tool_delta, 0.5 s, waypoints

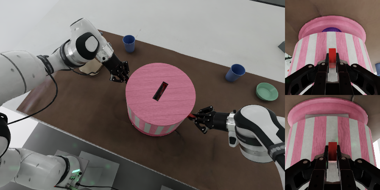R 231 708 224, -67 66 35, -48 -2 -88, 16. L -82 693 415, 51 81 -29, 50 0 87, 16. Camera 859, -1 90 43, 100 1 0

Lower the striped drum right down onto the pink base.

R491487502501496498485 L510494501499501498485
